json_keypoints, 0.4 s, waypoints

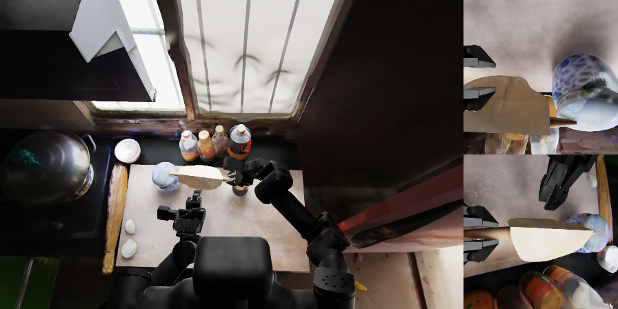R 444 5 144, 5 57 -82, 100 -9 0, 18. L 381 138 108, 70 -6 -71, 71 -4 71, 28. Camera 77 7 1286, 39 0 -92, 2 -100 1
{"right": {"points": [437.8, -63.5, 242.8, 424.9, 6.3, 144.2, 462.7, 3.1, 144.3]}, "left": {"points": [296.2, 145.0, 192.6, 397.6, 137.5, 124.4, 363.7, 139.3, 90.7]}}

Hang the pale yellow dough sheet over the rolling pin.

{"right": {"points": [436.6, -63.9, 242.5, 433.8, 5.7, 144.2, 453.7, 3.7, 144.3]}, "left": {"points": [275.7, 164.0, 222.5, 377.0, 157.1, 154.3, 343.4, 158.8, 120.7]}}
